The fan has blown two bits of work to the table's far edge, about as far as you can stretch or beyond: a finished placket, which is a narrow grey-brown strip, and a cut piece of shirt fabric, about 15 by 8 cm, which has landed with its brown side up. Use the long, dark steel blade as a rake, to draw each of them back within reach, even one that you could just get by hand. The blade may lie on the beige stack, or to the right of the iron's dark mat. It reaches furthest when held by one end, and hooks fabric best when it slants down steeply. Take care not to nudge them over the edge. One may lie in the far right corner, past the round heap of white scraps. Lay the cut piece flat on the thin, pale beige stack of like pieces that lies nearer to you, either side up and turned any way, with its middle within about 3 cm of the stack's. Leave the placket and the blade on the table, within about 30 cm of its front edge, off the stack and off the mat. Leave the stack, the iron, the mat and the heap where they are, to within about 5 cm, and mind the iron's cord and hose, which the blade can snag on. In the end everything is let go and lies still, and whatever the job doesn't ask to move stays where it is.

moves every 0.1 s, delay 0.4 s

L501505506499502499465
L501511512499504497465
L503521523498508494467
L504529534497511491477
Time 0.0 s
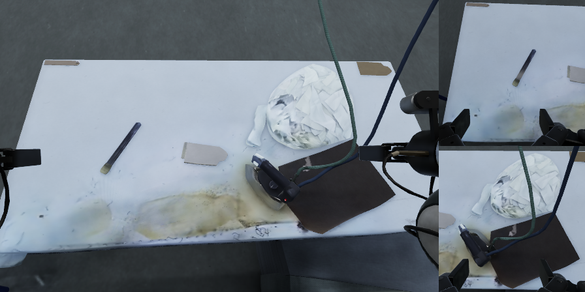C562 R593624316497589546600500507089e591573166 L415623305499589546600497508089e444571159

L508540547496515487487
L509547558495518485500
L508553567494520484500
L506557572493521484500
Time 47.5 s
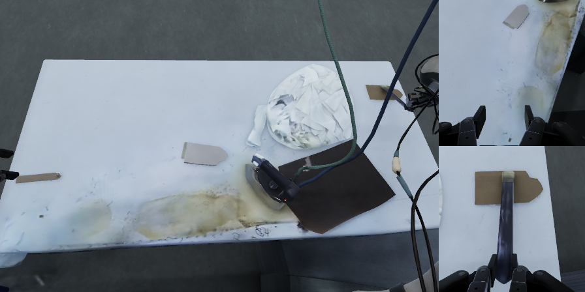C562 R688696397500597525600500498022e625589289 L399646311542588522548499412054e405558183

R488495459492500501490
R488496459492500501490
R488496458492499501490
R488497458492499501490
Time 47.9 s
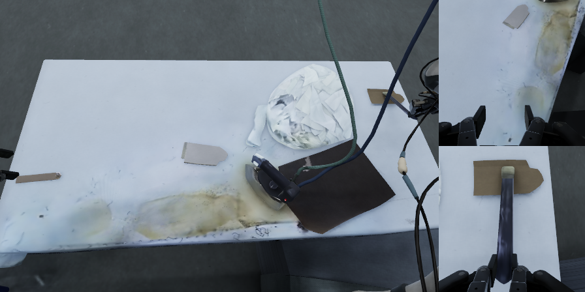C562 R688695389500598518600500498022e624585286 L399646311542588522548499412054e405558183

R488497458492499501490
R488497458492499501490
R487497458492499501490
R487497457492499501490
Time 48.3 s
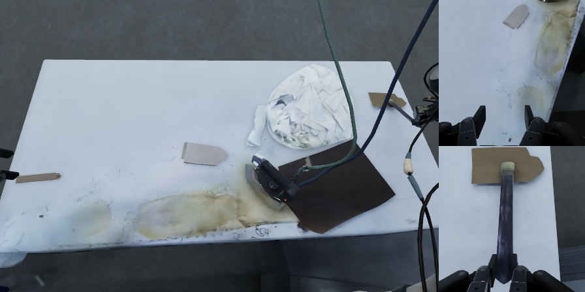C562 R689695381500599513600500497022e623582284 L399646311542588522548499412054e405558183

R487497457492499501490
R487493454494499501490
R487488452496499501490
R488482445500499501490
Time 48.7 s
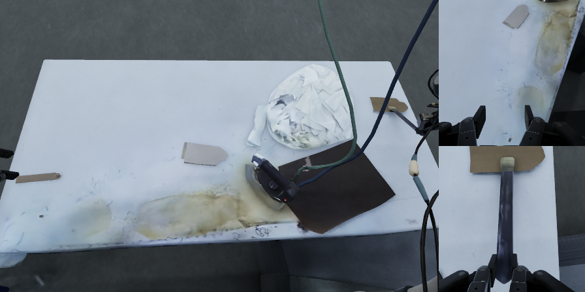C562 R689694372500600506600500497022e622578282 L399646311542588522548499412054e405558183

R489476440503498501490
R493492432512495501490
R495510426519494502490
R494527421525493503490
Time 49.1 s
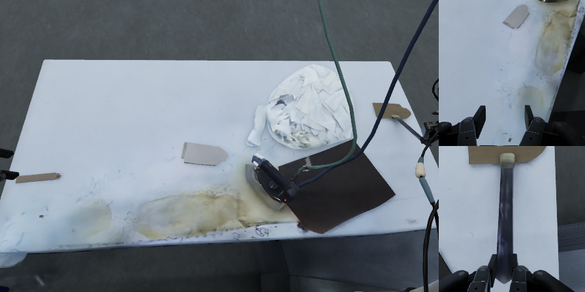C562 R689693362500600500600500496022e620573278 L399646311542588522548499412054e405558183

R493536419526493502490
R491525440520494500490
R491524445518495498490
R491521454519495498490
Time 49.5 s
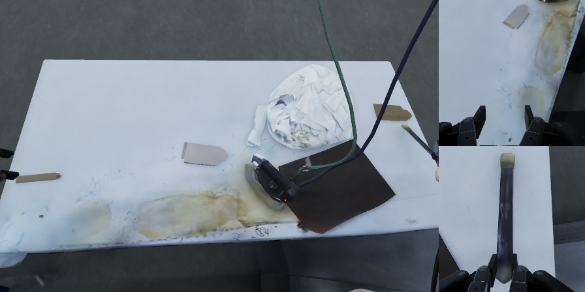C562 R692693345499600509600501498022e620565269 L399646311542588522548499412054e405558183

R491515466516495498490
R494520466513496498490
R497526470512497497490
R495527478510498497490
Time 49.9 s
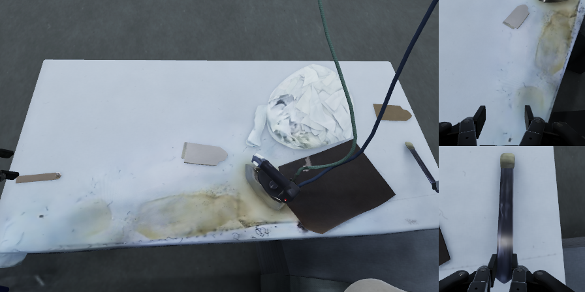C562 R693705325495594533600504503022e626562257 L399646311542588522548499412054e405558183

R495527481508499498490
R495518488505499498516
R496509495503499497516
R497501500501499497516
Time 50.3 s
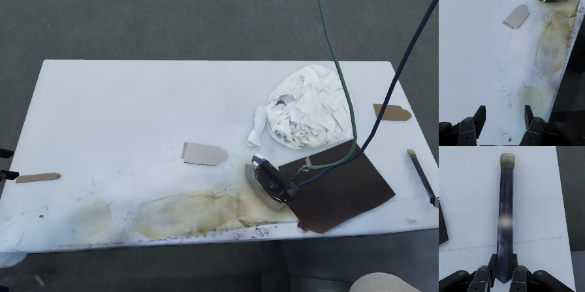C562 R693712315495589545600503505022e632564250 L399646311542588522548499412054e405558183

R497498502501499497509
R497498501500499497500
R497498499
R497499498
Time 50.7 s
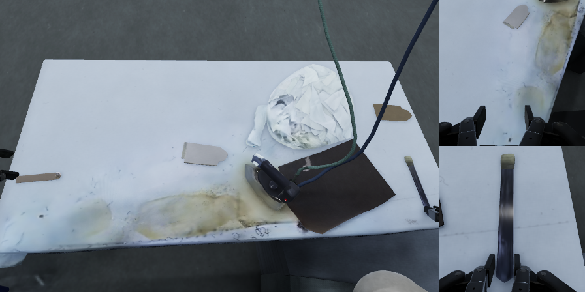C562 R692717312494587548600504506033e637567248 L399646311542588522548499412054e405558183

R496500497
R496500496
R497499496
R498498497
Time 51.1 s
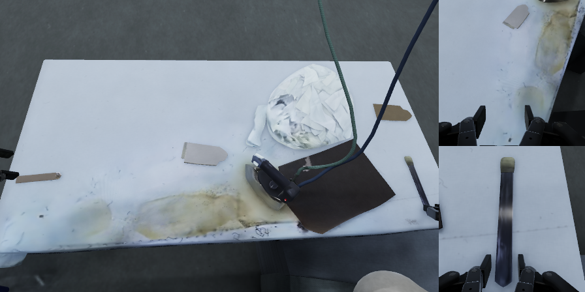C562 R692716313495587549600502506039e637567248 L399646311542588522548499412054e405558183

R499498499
R500497500
R500497501
R500497500
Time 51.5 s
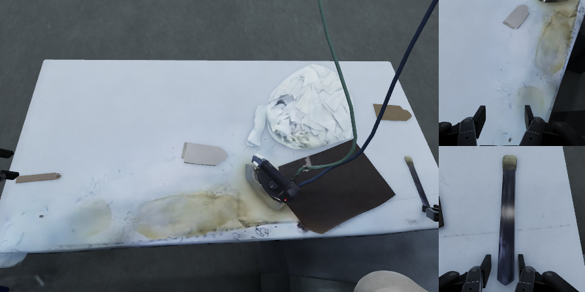C562 R692717312496587548600501507039e637567247 L399646311542588522548499412054e405558183

R499498500
hold
hold
hold
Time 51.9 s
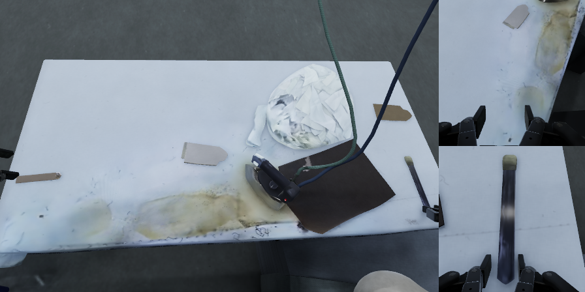C562 R692716312496587548600501507038e637566247 L399646311542588522548499412054e405558183

hold
hold
R500492501
R500484501
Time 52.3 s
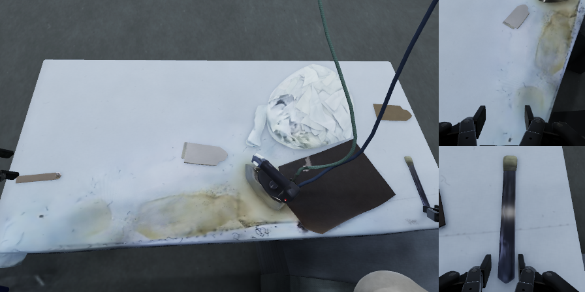C562 R692716312496588548600501507038e636565247 L399646311542588522548499412054e405558183

R500468505499499500489
R498455508498497500489
R496455525493488498492
R494460540488480496500
R492469554484474494500
R495477563483471493500
R499484566483470492500
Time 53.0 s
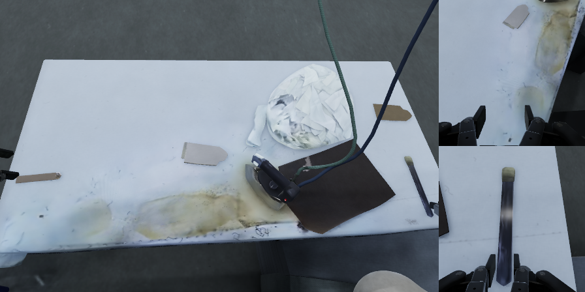C562 R693708314496588548600500509027e632563247 L399646311542588522548499412054e405558183

R504489565482470492500
R510497566483469492500
R514504568484469491500
R517513572487468491500
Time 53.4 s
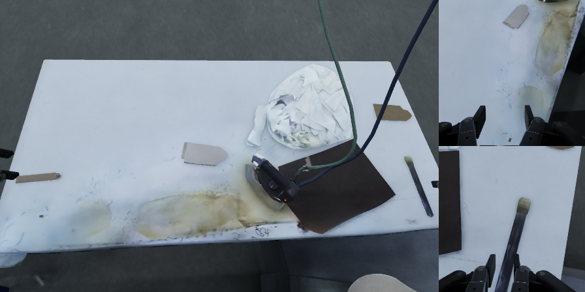C562 R688695333490594532592496539027e624560254 L399646311542588522548499412054e405558183

R519520574488467490500
R520528577491466490500
R521534579493464490500
R522539579495464491500
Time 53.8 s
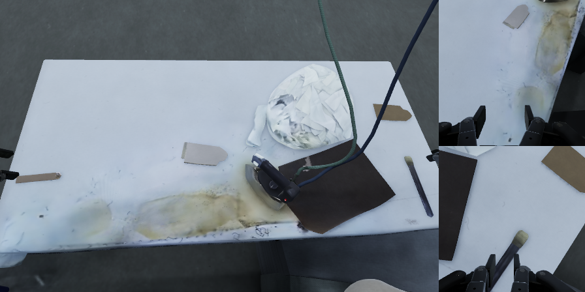C562 R686690350491598517577496564027e624564263 L399646311542588522548499412054e405558183

R522543580497464491500
R521542574498467492500
R520540568498470493500
R519535555498476494500
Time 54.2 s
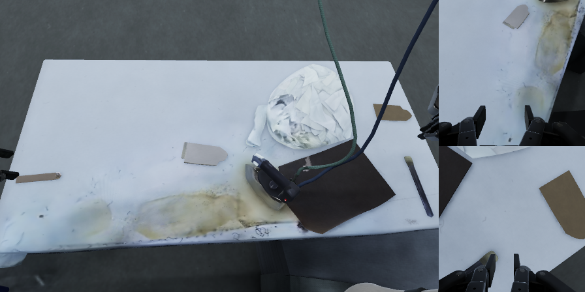C562 R687693372495600508551495586027e628577276 L399646311542588522548499412054e405558183

R518530545499481494500
R517524529499488495500
R515519516499493496500
R513515507499497497500
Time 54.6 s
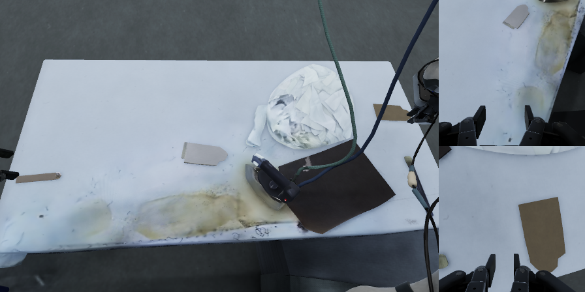C562 R689701394499600506517494598027e630598289 L399646311542588522548499412054e405558183

R512512502499498498500
R509511500498498498500
R508511498498498498500
R507510500
